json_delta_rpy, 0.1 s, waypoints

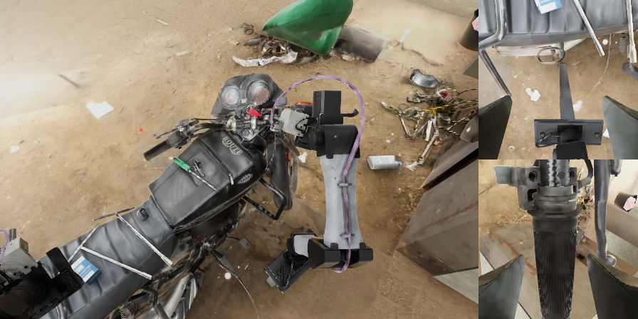R 194 -481 342, 43 -52 -74, 40 -62 67, 61. L 278 300 303, 47 -1 -88, 0 -100 1, 87. Camera -5 4 960, 40 -32 -86, -62 -78 0

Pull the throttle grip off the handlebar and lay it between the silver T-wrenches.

{"right": {"position": {"x": 0.8, "y": -0.1, "z": -0.9}, "rotation": {"roll": -0.2, "pitch": 0.7, "yaw": 0.0}, "grip": 0.62}}
